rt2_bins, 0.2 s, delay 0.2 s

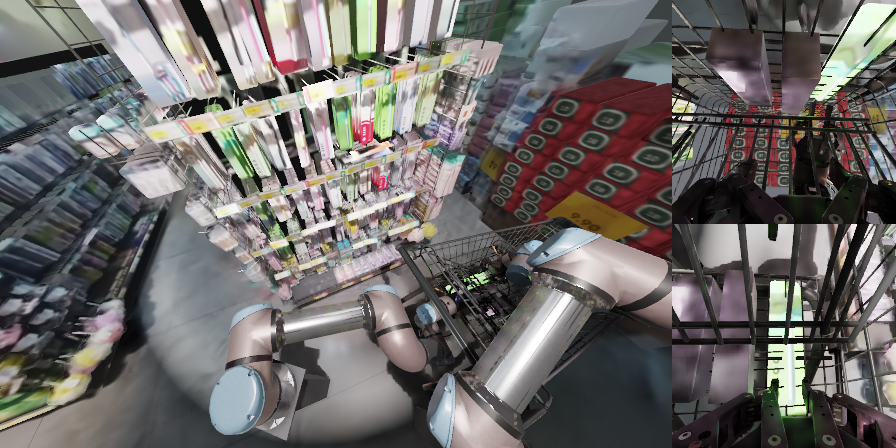R 663 -506 534, 4 20 -98, 84 52 14, 31. L 537 -441 620, 53 -84 -8, 84 54 0, 88. Camera 106 19 1564, 59 25 -77, 24 -96 -13

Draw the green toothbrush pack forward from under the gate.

0 128 128 128 128 128 128 162 128 128 129 128 128 128 0
